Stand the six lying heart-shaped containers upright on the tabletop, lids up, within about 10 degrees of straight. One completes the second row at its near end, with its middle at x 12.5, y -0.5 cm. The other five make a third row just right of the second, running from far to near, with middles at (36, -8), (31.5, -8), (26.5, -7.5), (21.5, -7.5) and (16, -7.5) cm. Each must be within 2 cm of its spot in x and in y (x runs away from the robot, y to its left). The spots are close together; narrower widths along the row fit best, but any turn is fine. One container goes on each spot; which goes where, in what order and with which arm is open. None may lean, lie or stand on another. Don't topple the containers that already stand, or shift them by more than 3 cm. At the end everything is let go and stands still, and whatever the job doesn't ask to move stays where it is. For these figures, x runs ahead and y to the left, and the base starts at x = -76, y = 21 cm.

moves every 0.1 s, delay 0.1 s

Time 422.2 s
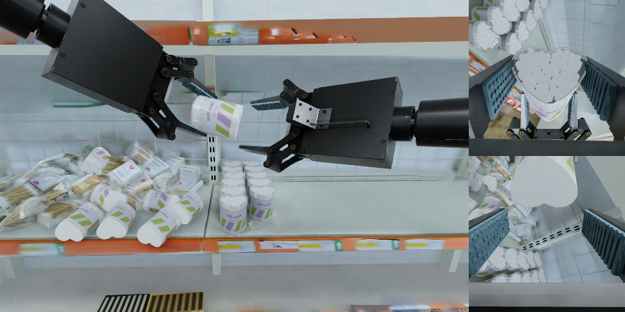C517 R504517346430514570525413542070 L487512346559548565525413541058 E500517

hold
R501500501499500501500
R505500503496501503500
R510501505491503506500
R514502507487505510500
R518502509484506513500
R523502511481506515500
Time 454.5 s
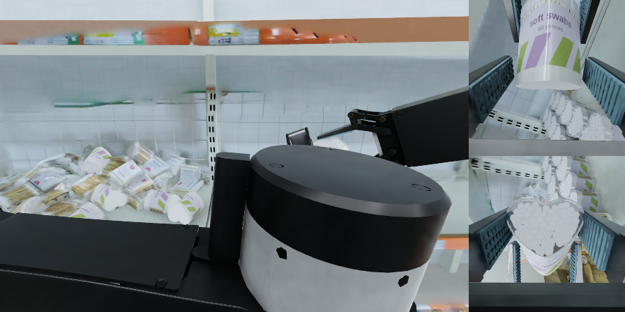C517 R543531353428539557536592482058 L536533349535504594536592482069 E500517

hold
hold
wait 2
L492503502
L479509504
L476509504
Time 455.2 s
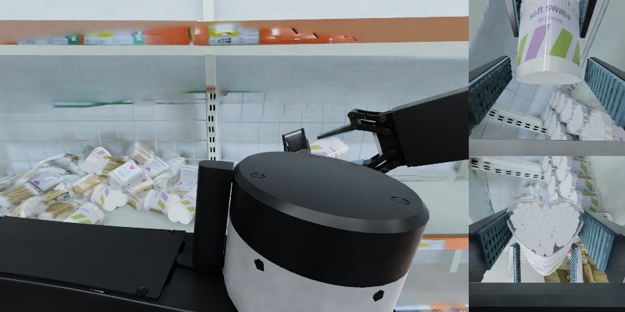C517 R543531353428539557536592482058 L533534349535504594535592483071 E500517

L487504502
L497501500
hold
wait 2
L496499503499499499500
L484496509498496497500
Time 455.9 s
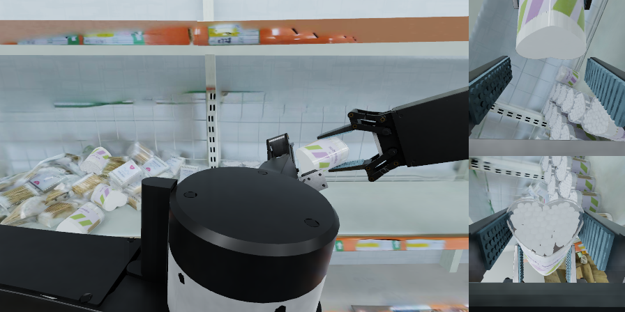C517 R543531353428539557536592482058 L528536350535504594536592483071 E500517

L469493516495493494500
L453492522492491492500
L439491526490488490500
L427494528488485487500
L418499526486484485500
